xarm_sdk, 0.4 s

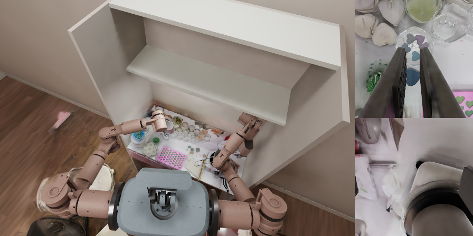R 422 -420 131, 0 1 -100, -100 2 0, 82. L 539 65 109, 23 -8 -97, -34 -94 0, 10. Camera -103 -38 1274, 54 2 -84, 7 -100 2
right.set_servo_cartesian([422.3, -420.1, 131.0, -179.8, 0.5, -91.1])
right.set_gripper_position(850)
left.set_servo_cartesian([538.7, 65.4, 109.0, -179.7, -13.9, -20.1])
left.set_gripper_position(105)

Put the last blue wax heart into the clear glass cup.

right.set_servo_cartesian([422.2, -420.1, 130.9, -179.8, 0.5, -91.1])
left.set_servo_cartesian([545.7, 60.4, 88.3, -180.0, -13.8, -20.0])
left.set_gripper_position(53)
